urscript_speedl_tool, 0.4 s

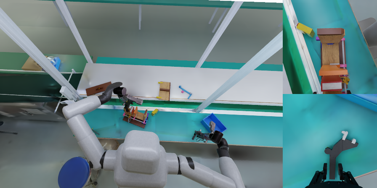R 543 1159 205, -12 96 23, 78 24 -57, 25. L -84 975 411, 24 96 -10, -36 -1 -93, 69. Camera 1196, 1 87 49, 100 -2 0

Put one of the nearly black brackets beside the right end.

speedl(in_tool([0.000, 0.000, 0.016, 0.00, 0.00, 0.00]), a=5) # right
rq_move(160) # right
speedl(in_tool([0.000, 0.000, 0.000, 0.00, 0.00, 0.00]), a=5) # left
rq_move(4) # left
